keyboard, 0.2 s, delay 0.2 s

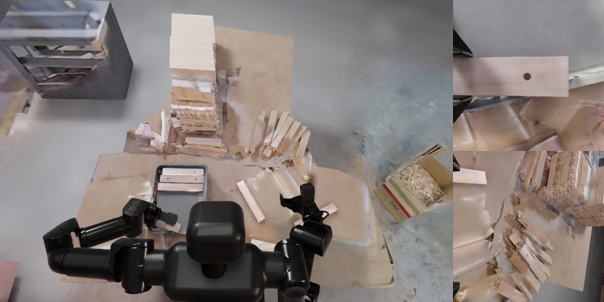R 302 1168 444, -23 56 80, 96 1 27, 107. L -327 1349 351, 0 100 0, -29 0 -96, 42. Camera 1428, 1 88 48, 100 -1 0

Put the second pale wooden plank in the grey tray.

L> d19 f2 w1 q3 x15
